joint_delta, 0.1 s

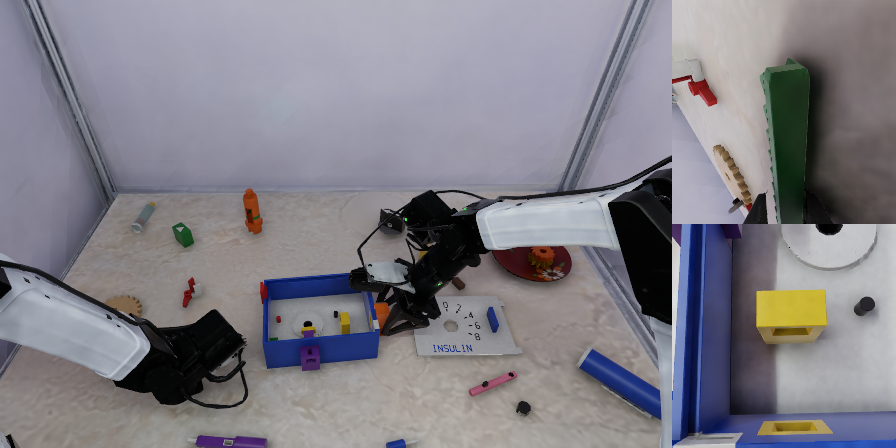R joints 35 116 80 -35 -29 -55, 306 -73 60, -7 56 -83, 99 10 -1, 54. L joints -49 96 32 -10 -48 27, 264 284 19, 67 34 -66, -63 -20 -75, 19. Camera -169 10 665, 77 0 -64, 0 -100 0

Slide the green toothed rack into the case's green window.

R500500500500500500496 L471484501443497450501
